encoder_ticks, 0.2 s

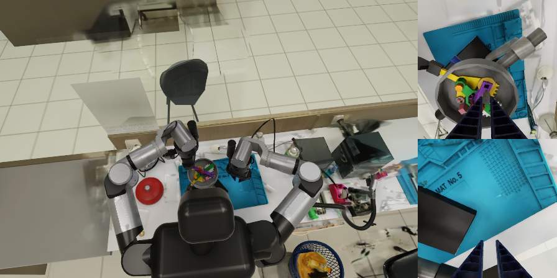R joints -82 -71 67 -112 -95 85 1, 330 -199 171, 0 0 -100, -50 -87 0, 18. L joints -108 42 -75 -78 107 89 -54, 404 17 261, 0 -3 -100, 99 -16 0, 12. Camera -83 -35 1323, 50 -3 -86, -11 -99 -2
1115,1241,2814,775,965,3011,2059,18,815,2523,1191,1163,3262,3056,1429,12

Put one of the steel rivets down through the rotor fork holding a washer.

1115,1241,2814,775,965,3011,2059,18,814,2521,1188,1164,3263,3054,1430,0
